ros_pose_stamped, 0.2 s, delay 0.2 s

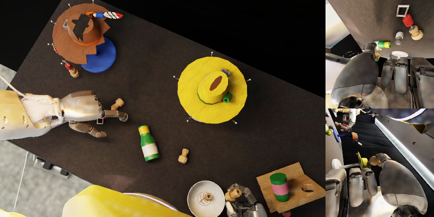R 267 -147 174, 12 93 35, -82 -10 56, 26, tips -43 -77 194, -40 -112 198, -22 -78 100, -2 -81 93, 16 -87 81. L 303 245 91, 1 -50 -87, 91 -36 21, 59, tips -50 63 193, -50 136 200, -20 79 100, 0 81 94, 18 85 83. Camera 246 37 955, 20 10 -98, 45 -90 0
right_pose: {position: {x: 0.2673, y: -0.1467, z: 0.1735}, orientation: {x: -0.223, y: 0.526, z: 0.706, w: 0.418}}
right_gripper: {position: 0.0258}
right_thumb: {thumb_x: -0.0427, thumb_y: -0.0765, thumb_z: 0.1945}
right_index: {index_x: -0.0399, index_y: -0.1121, index_z: 0.1979}
right_middle: {middle_x: -0.0218, middle_y: -0.0780, middle_z: 0.0996}
right_ring: {ring_x: -0.0016, ring_y: -0.0808, ring_z: 0.0929}
right_little: {little_x: 0.0162, little_y: -0.0875, little_z: 0.0812}
left_pose: {position: {x: 0.3030, y: 0.2449, z: 0.0906}, orientation: {x: 0.814, y: 0.521, z: -0.135, w: 0.219}}
left_gripper: {position: 0.0586}
left_thumb: {thumb_x: -0.0502, thumb_y: 0.0628, thumb_z: 0.1934}
left_index: {index_x: -0.0496, index_y: 0.1362, index_z: 0.1995}
left_middle: {middle_x: -0.0196, middle_y: 0.0787, middle_z: 0.1003}
left_ring: {ring_x: -0.0001, ring_y: 0.0806, ring_z: 0.0937}
left_little: {little_x: 0.0183, little_y: 0.0851, little_z: 0.0827}

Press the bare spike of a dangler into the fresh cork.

right_pose: {position: {x: 0.2674, y: -0.1467, z: 0.1737}, orientation: {x: -0.222, y: 0.526, z: 0.706, w: 0.418}}
right_gripper: {position: 0.0000}
right_thumb: {thumb_x: -0.0429, thumb_y: -0.0761, thumb_z: 0.1946}
right_index: {index_x: -0.0399, index_y: -0.1120, index_z: 0.1979}
right_middle: {middle_x: -0.0218, middle_y: -0.0781, middle_z: 0.0995}
left_pose: {position: {x: 0.3073, y: 0.3602, z: 0.0914}, orientation: {x: 0.646, y: 0.690, z: -0.212, w: 0.249}}
left_gripper: {position: 0.0507}
left_thumb: {thumb_x: -0.0487, thumb_y: 0.0662, thumb_z: 0.1931}
left_index: {index_x: -0.0480, index_y: 0.1325, index_z: 0.1993}
